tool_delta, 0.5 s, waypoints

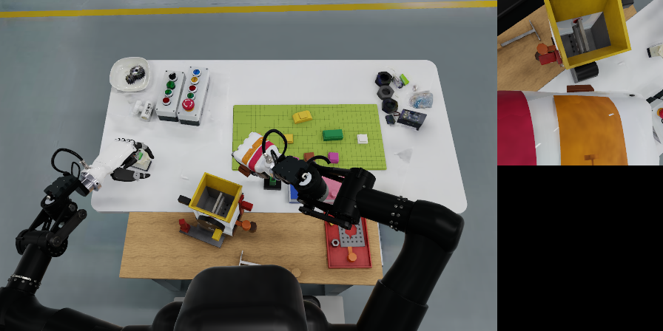R -20 932 411, -34 93 -14, -77 -18 61, 30, tips -71 110 181, -80 169 201, -69 120 145, -87 120 134, -108 124 127. L -285 980 438, 83 56 -8, 14 -6 99, 45, tips -1 135 172, 3 202 183, 17 144 132, 32 153 122, 53 161 116. Camera 1207, -1 91 41, 100 2 0

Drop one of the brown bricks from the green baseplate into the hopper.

R552524514501505486486 L500500500500500500505t500500500i500499500r500500500
